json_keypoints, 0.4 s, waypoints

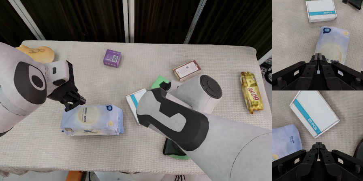R 380 -47 95, -8 37 -92, -17 -92 -35, 1. L 415 209 154, 1 -42 -91, -93 -33 15, 1. Camera 204 0 843, 36 2 -93, 9 -100 1
{"right": {"points": [389.8, -91.6, 205.5, 382.1, -37.1, 98.3, 378.4, -56.7, 90.7]}, "left": {"points": [414.4, 259.7, 263.0, 405.1, 205.3, 155.9, 425.1, 212.4, 152.8]}}

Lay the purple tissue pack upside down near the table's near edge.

{"right": {"points": [394.1, -93.9, 211.4, 380.1, -21.5, 116.2, 369.3, -36.9, 108.2]}, "left": {"points": [374.4, 366.5, 230.5, 371.2, 292.2, 135.7, 390.6, 297.2, 133.3]}}
